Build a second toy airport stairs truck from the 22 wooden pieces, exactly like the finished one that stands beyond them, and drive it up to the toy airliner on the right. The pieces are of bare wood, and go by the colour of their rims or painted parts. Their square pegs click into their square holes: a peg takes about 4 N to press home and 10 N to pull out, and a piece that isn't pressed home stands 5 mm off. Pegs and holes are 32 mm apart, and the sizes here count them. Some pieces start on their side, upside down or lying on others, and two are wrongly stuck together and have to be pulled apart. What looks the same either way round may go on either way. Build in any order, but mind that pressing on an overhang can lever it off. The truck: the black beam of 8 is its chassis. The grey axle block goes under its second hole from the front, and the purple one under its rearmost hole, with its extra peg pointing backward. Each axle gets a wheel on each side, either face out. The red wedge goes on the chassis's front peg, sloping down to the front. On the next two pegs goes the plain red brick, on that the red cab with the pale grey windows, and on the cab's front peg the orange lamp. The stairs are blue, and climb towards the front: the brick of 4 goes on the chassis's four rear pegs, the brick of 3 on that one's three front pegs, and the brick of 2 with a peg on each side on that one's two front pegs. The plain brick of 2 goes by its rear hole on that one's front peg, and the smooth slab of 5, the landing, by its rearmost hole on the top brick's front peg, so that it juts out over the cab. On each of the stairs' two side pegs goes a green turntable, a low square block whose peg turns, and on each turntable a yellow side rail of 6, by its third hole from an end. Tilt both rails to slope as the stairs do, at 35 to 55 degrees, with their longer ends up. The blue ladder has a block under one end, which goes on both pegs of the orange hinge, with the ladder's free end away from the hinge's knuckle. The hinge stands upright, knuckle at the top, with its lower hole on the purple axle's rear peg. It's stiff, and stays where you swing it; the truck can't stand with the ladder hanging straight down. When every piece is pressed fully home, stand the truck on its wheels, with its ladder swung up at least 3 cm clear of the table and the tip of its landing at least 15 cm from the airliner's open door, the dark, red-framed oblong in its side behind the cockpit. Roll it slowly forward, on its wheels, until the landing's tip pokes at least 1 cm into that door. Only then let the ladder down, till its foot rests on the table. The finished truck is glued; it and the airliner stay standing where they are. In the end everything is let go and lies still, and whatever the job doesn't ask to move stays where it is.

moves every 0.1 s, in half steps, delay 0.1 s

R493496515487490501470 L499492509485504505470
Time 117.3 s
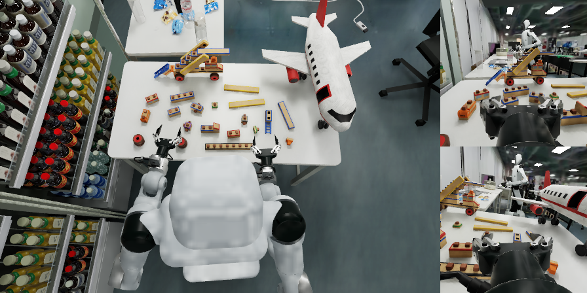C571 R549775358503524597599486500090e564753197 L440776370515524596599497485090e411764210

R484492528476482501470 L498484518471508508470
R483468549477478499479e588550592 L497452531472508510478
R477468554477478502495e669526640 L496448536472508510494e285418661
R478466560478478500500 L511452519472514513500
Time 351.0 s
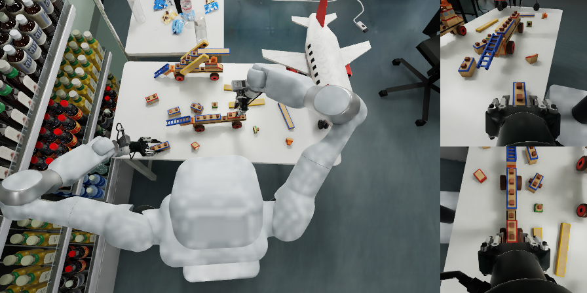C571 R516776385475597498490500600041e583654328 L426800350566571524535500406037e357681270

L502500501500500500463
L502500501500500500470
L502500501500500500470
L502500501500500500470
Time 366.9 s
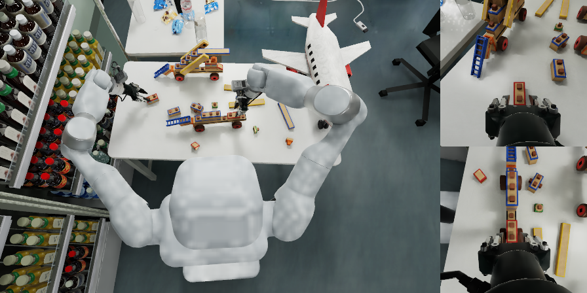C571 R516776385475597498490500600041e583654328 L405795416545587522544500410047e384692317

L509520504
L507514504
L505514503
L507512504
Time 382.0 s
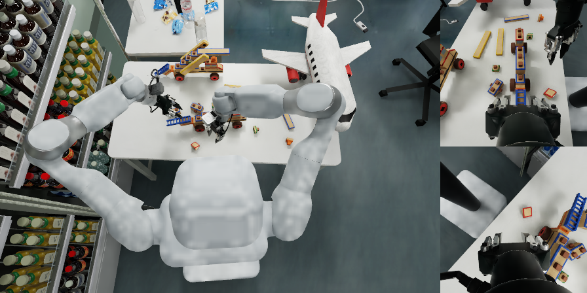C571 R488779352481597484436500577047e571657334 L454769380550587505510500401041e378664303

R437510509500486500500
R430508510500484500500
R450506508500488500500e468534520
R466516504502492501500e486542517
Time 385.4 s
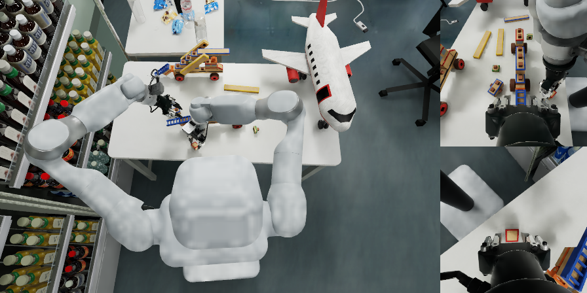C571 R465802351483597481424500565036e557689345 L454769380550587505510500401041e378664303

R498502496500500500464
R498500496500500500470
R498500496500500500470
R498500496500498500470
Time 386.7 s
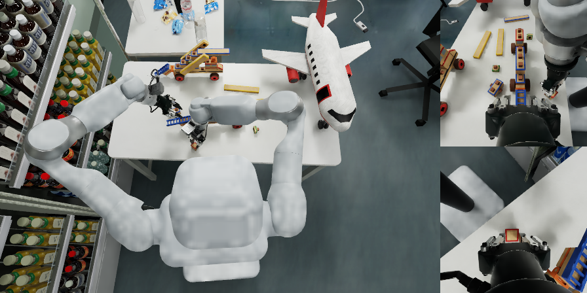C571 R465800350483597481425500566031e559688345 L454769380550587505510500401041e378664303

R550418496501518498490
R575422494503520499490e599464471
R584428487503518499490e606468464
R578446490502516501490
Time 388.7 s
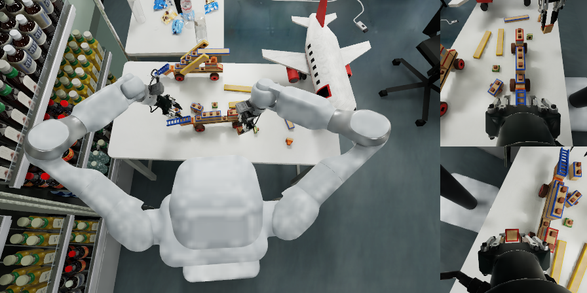C571 R522772360477597492464500593031e609672316 L454769380550587505510500401041e378664303

R550500537500510500490
R566500552503516499490
R542498531500510500490
R532500539500510500490
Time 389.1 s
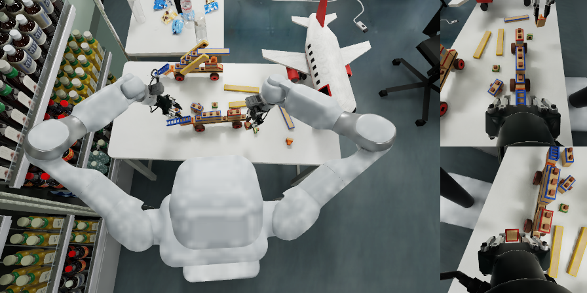C571 R531772366477597493469500595031e611673313 L454769380550587505510500401041e378664303

R535502553502512501490
R543504563500514500490
R505508558500516500490
R469512556500516500490
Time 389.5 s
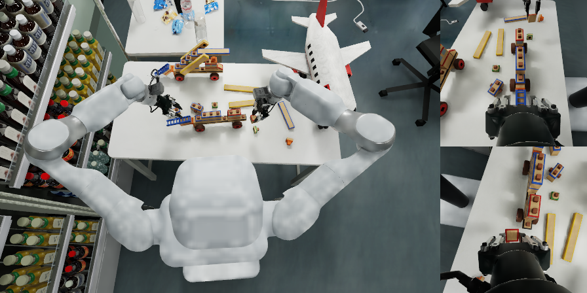C571 R537773377476597495480500598031e610674315 L454769380550587505510500401041e378664303

R452512545500510500490
R470508535502508501490
R482516521502506501490
R489526514500506500490
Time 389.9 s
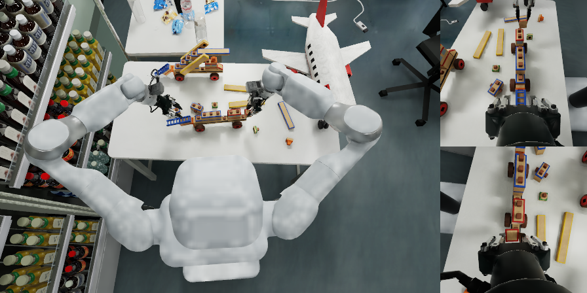C571 R530775383475597497485499599031e605675321 L454769380550587505510500401041e378664303

R487526509
R489520510500504500490
R492516509
R493514507
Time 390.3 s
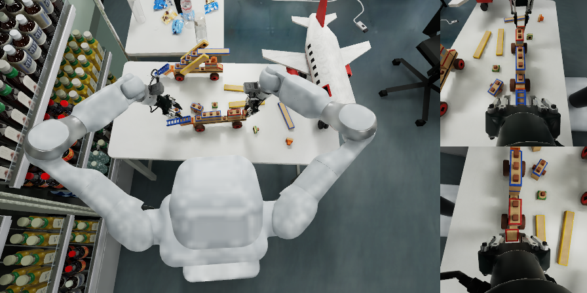C571 R528780385475597497488500599031e603677323 L454769380550587505510500401041e378664303

R493512507500502500490e487494509
R491510506e487492509
R497512508501502498490
R497508508
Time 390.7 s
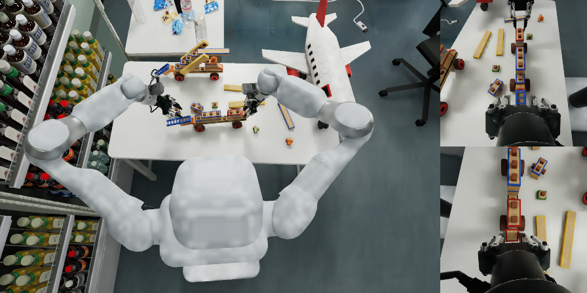C571 R526783386475597497489500599031e601677324 L454769380550587505510500401041e378664303

R498504503
hold
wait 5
R498506499499502502490
R497510498
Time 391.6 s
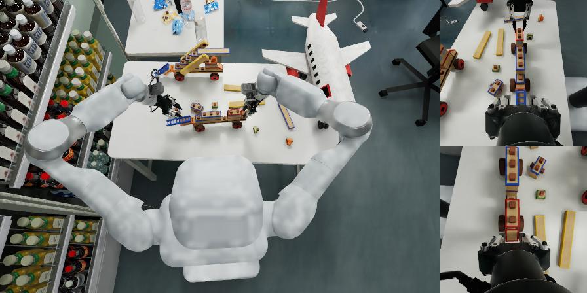C571 R526784386475597498490500600031e601677325 L454769380550587505510500401041e378664303

R497512498
R498508499
R500508500
R500510500
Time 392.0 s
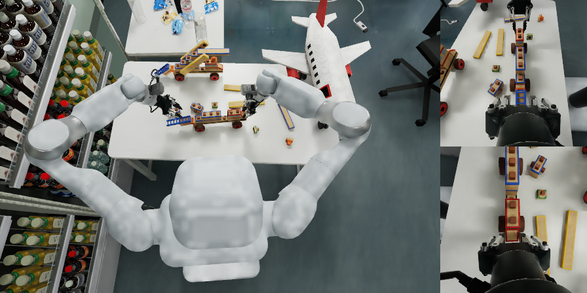C571 R526786386474597498491500600031e600678326 L454769380550587505510500401041e378664303

R500508500e493490503
Re494488501
hold
hold
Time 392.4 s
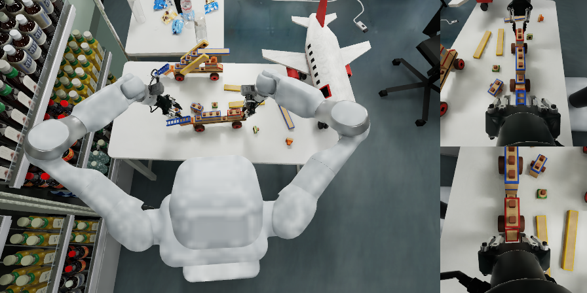C571 R525787386474597497491500600031e600677326 L454769380550587505510500401041e378664303

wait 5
R501504498
R502510497500504500490
R503516495
R504520493
R503514492
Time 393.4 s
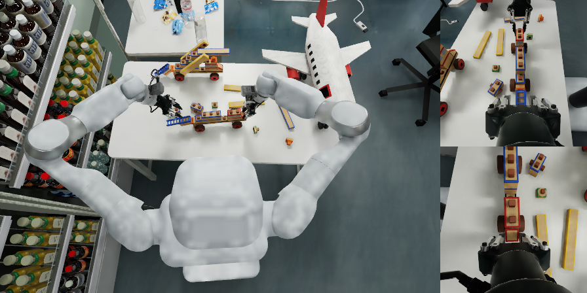C571 R526788386474597498492500600031e600678326 L454769380550587505510500401041e378664303

R503510495e493494503
R503510495e492492505
R506510494
R506510494
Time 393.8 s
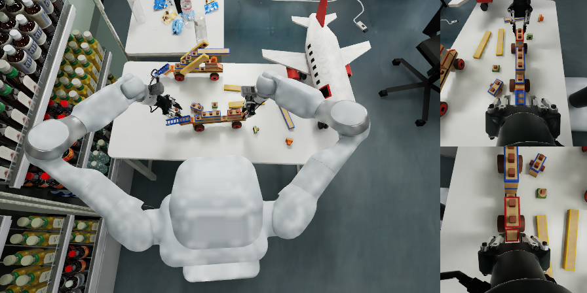C571 R525788386473596498493500600031e599677326 L454769380550587505510500401041e378664303

R504502498
R502492501
R502494501
R499494502
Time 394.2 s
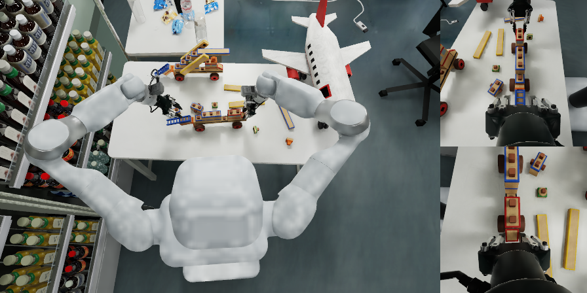C571 R526788386474597498493500600031e599676326 L454769380550587505510500401041e378664303

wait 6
R500502500
hold
R500502500500500500514
R500502500500500500512
R500502500500500500510
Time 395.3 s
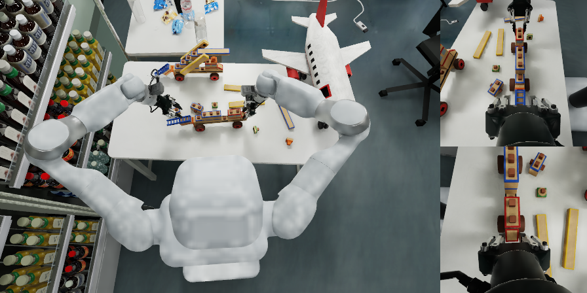C571 R526787386474597498493500600035e599676326 L454769380550587505510500401041e378664303

hold
hold
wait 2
R504490500
R507476500
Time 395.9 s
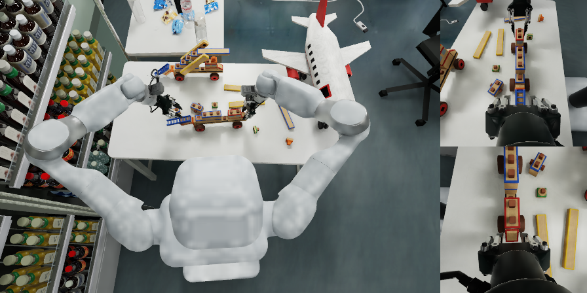C571 R526787386474597498493500600041e599676326 L454769380550587505510500401041e378664303

R515452503
R519436503
R529448495507490493506
R538470482513480487506
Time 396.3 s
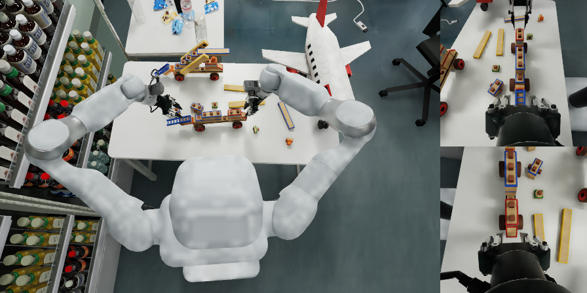C571 R530777387476597499490498599043e602671322 L454769380550587505510500401041e378664303

R545490463512472484505
R551500457514470483500e525470461
R551504454515468484500
R551506454514468485500
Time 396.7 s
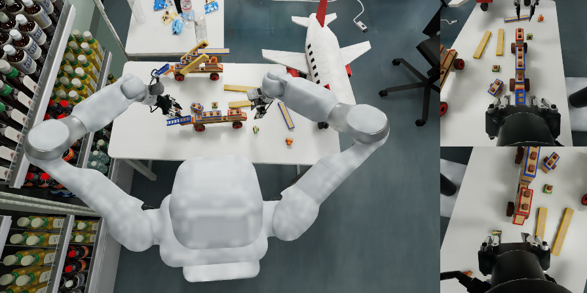C571 R540776380488599507469490594047e607666315 L454769380550587505510500401041e378664303

R551506454512470484500
R549508453512470484500
R547508452512468484500
R550508451512468484500
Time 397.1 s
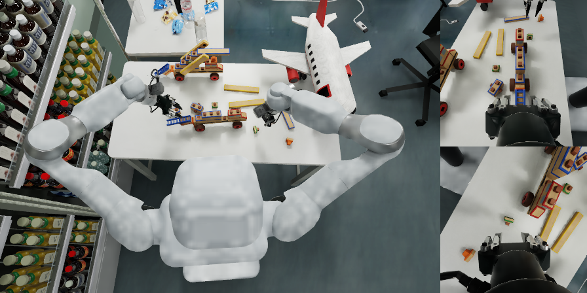C571 R549777373496599514450486585047e612664307 L454769380550587505510500401041e378664303

R549506453512468484500
R547508452511468486500
R547510452511468486500e546530432
R547510452512470484500e549542424
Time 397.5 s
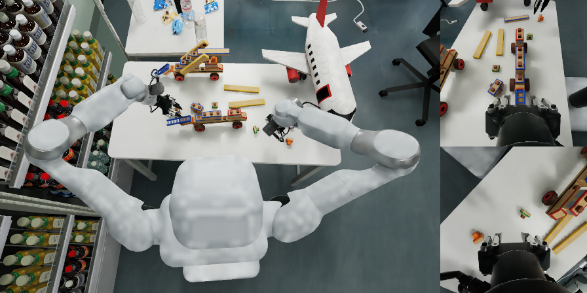C571 R560778366503597524429485569047e620665295 L454769380550587505510500401041e378664303

R545510453512470484500
R545512453511468486500
R546514454510470485500
R544514454511472486500
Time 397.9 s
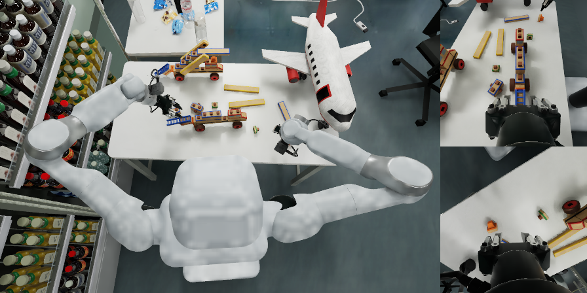C571 R573781357509593536413491548047e629682274 L454769380550587505510500401041e378664303

R538514460511472486500e519686353
R526516467510478492500
R524508477509484494500
R513504487505492496500e489530450
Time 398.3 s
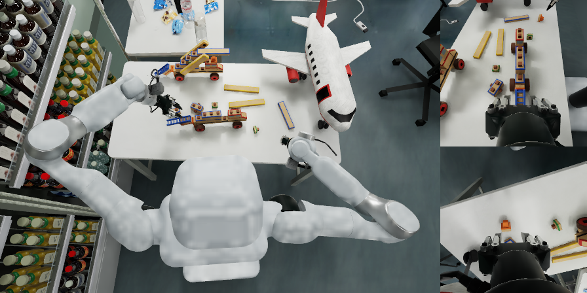C571 R581783351511589544405496531047e632707252 L454769380550587505510500401041e378664303

R504510498504494498500e500492486
R507516504503494495500
R510520499500494496500
R509518501
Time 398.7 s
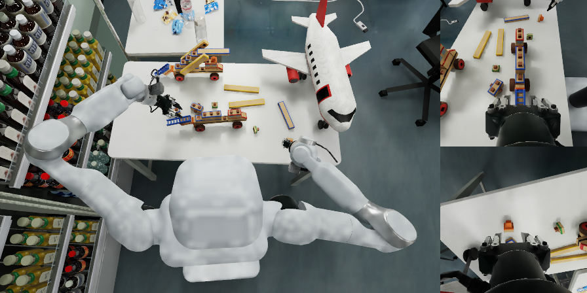C571 R582785351511588547404498527047e631710247 L454769380550587505511500401041e378664303

R509516501501496498500
R509516501502496497500
R507516500502496497500e502486497
R506514499e503482502
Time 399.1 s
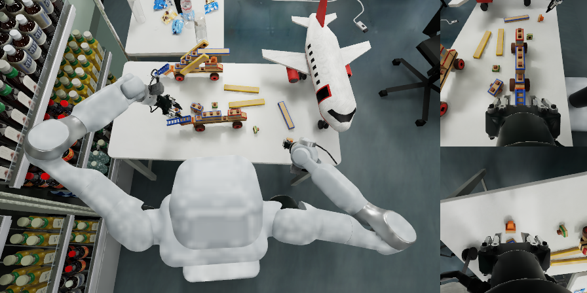C571 R583788352511587549403499523047e631710245 L454769380550587505511500401041e378664303

R506508499
R504502500
hold
hold
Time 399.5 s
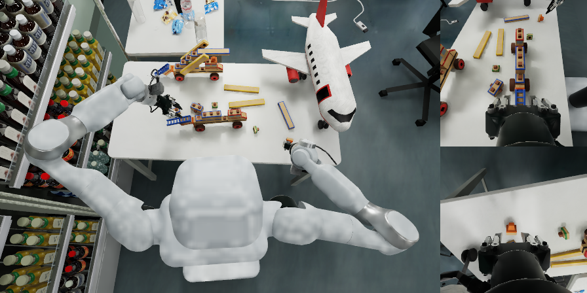C571 R584789352511587549403500523047e632707247 L454769380550587505511500401041e378664303

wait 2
R501518510500502500500
R501534520500504500500
R504528512
R506524509
R503524514e505454551
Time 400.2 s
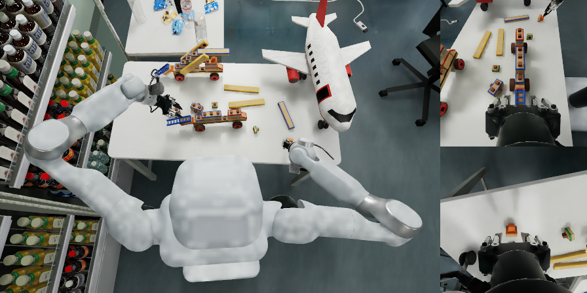C571 R584794354512587549403499525047e633702254 L454769380550587505511500401041e378664303

R506524513e504446557
R506522506
R505520503
R503516502
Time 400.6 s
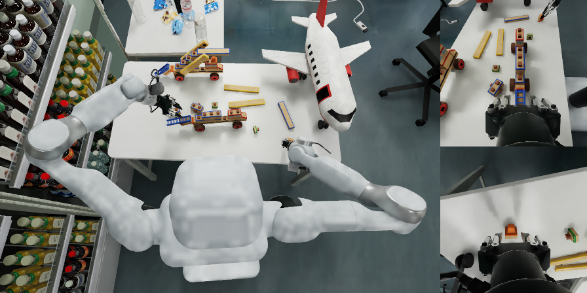C571 R584798357512586549403499525047e633694263 L454769380550587505511500401041e378664303

R503516502
R502516504
R505514503
R504508500498502499460
